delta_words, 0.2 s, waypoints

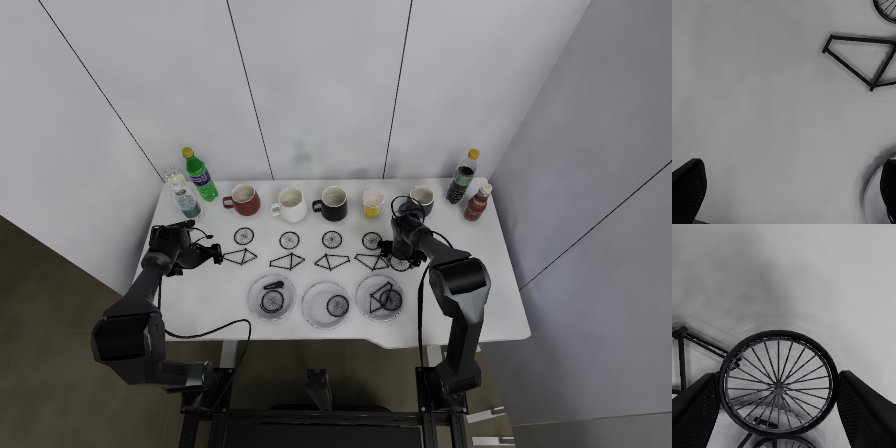R 184 1017 468, 7 100 1, 94 -6 -35, 67. L -388 932 419, -5 99 15, 95 0 30, 99. Camera 1077, -1 86 51, 100 1 0

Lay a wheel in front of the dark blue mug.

R right 26 down 7 away 35 tipaway 1 tipleft 1 close 5 L right 0 open 1
